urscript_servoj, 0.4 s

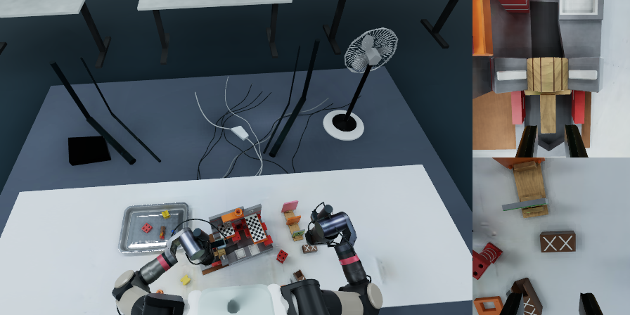R joints -17 -53 -14 -113 -57 104 -74, 293 -386 165, 6 4 -100, 1 -100 -4, 48. L joints -41 44 -38 -114 48 83 106, 295 102 82, 6 -25 -97, -96 -27 1, 24. Camera -96 -14 1426, 57 -3 -82, -8 -100 -2
servoj([-0.3024, -0.9166, -0.2501, -1.9801, -0.9934, 1.8152, -1.2907]) # right
rq_move(0) # right
servoj([-0.7215, 0.7637, -0.6627, -1.9935, 0.8349, 1.4435, 1.8564]) # left
rq_move(129) # left

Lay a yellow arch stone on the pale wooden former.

servoj([-0.7645, 0.8801, -0.5237, -2.1968, 1.0088, 1.6060, 1.7723]) # left
rq_move(131) # left
